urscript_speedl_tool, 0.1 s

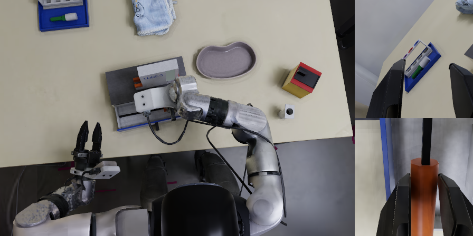R -19 864 164, -23 97 -6, -20 2 98, 18. L -215 785 99, 12 -8 99, 58 82 0, 33. Camera 921, 0 99 15, 100 0 0

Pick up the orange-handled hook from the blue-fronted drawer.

speedl(in_tool([-0.003, -0.001, -0.076, -0.38, 0.34, 0.33]), a=5) # right
rq_move(255) # right
speedl(in_tool([0.000, 0.000, 0.000, 0.00, 0.00, 0.00]), a=5) # left
rq_move(150) # left
